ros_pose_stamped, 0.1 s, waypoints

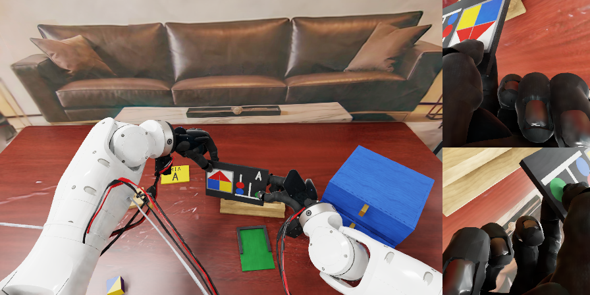R 549 -98 111, 14 96 -25, -94 21 26, 3, tips -42 -149 165, -19 -155 152, -30 -151 102, -14 -149 95, -3 -130 70. L 589 11 155, -33 -66 -67, 94 -23 -24, 1, tips -11 148 194, -3 149 180, -1 133 118, 2 131 100, 14 126 83. Camera 165 -9 616, 73 1 -68, 1 -100 0
right_pose: {position: {x: 0.5493, y: -0.0981, z: 0.1114}, orientation: {x: -0.431, y: 0.663, z: 0.458, w: 0.405}}
right_gripper: {position: 0.0026}
right_thumb: {thumb_x: -0.0424, thumb_y: -0.1487, thumb_z: 0.1651}
right_index: {index_x: -0.0190, index_y: -0.1552, index_z: 0.1524}
right_middle: {middle_x: -0.0303, middle_y: -0.1508, middle_z: 0.1017}
right_ring: {ring_x: -0.0138, ring_y: -0.1492, ring_z: 0.0952}
right_little: {little_x: -0.0026, little_y: -0.1301, little_z: 0.0695}
left_pose: {position: {x: 0.5890, y: 0.0114, z: 0.1548}, orientation: {x: 0.689, y: 0.599, z: -0.376, w: 0.154}}
left_gripper: {position: 0.0013}
left_thumb: {thumb_x: -0.0114, thumb_y: 0.1484, thumb_z: 0.1939}
left_index: {index_x: -0.0032, index_y: 0.1486, index_z: 0.1799}
left_middle: {middle_x: -0.0008, middle_y: 0.1333, middle_z: 0.1180}
left_ring: {ring_x: 0.0022, ring_y: 0.1313, ring_z: 0.0996}
left_little: {little_x: 0.0142, little_y: 0.1260, little_z: 0.0833}

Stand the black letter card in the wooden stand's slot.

right_pose: {position: {x: 0.5491, y: -0.0983, z: 0.1110}, orientation: {x: -0.432, y: 0.664, z: 0.458, w: 0.404}}
right_gripper: {position: 0.0230}
right_thumb: {thumb_x: -0.0444, thumb_y: -0.1468, thumb_z: 0.1656}
right_index: {index_x: -0.0202, index_y: -0.1577, index_z: 0.1543}
right_ring: {ring_x: -0.0139, ring_y: -0.1492, ring_z: 0.0951}
left_pose: {position: {x: 0.5893, y: 0.0114, z: 0.1552}, orientation: {x: 0.690, y: 0.600, z: -0.375, w: 0.154}}
left_gripper: {position: 0.0000}
left_middle: {middle_x: -0.0009, middle_y: 0.1333, middle_z: 0.1179}
left_little: {little_x: 0.0143, little_y: 0.1259, little_z: 0.0835}
